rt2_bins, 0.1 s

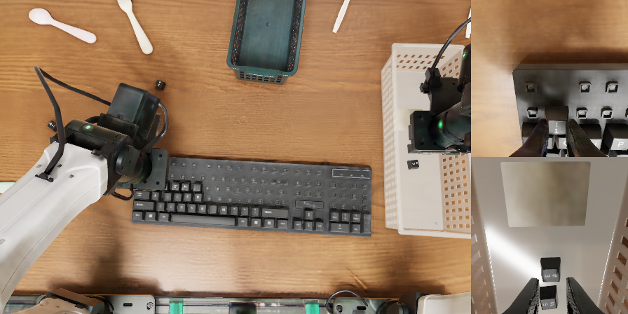R 307 -320 44, 4 -1 -100, 0 -100 1, 20. L 244 175 41, 6 -1 -100, -7 -100 0, 14. Camera 133 3 719, 21 2 -98, 1 -100 -2

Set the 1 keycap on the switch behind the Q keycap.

0 128 128 128 128 128 128 202 128 128 128 128 128 128 227
